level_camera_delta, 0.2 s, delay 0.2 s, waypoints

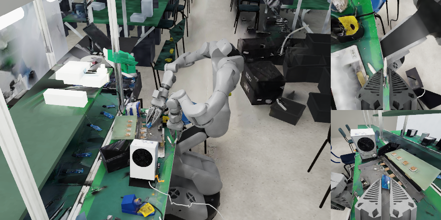R -98 1140 1524, -38 64 -66, -86 0 50, 30. L 73 1244 1489, 7 98 16, 94 -1 -35, 20. Camera 1275, 0 56 83, 100 0 0

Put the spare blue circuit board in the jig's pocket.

R501505499499500500512 L500500500501498500502
